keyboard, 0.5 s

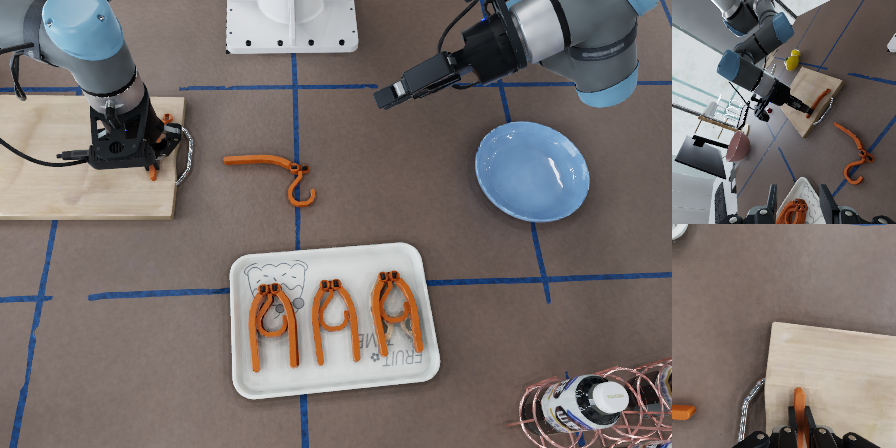R -264 780 464, 0 100 0, -99 0 -12, 12. L 100 567 446, -86 47 -20, 30 79 54, 44. Camera 814, 5 91 42, 100 -6 0

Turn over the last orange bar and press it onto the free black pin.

R> d8 r39 s1 i1 e1 l3 x11 L> a16 r12 i12 e3 j20 x1
